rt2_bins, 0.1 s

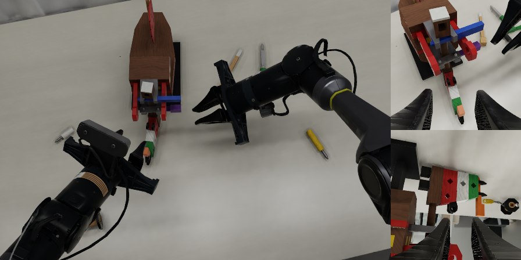R 380 -37 116, -3 79 -62, -99 -10 -8, 19. L 320 101 181, 68 -40 -62, -55 -83 -7, 39. Camera 76 18 904, 33 -4 -94, -13 -99 0

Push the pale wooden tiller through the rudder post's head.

0 129 123 120 110 121 144 194 129 129 128 127 127 128 153
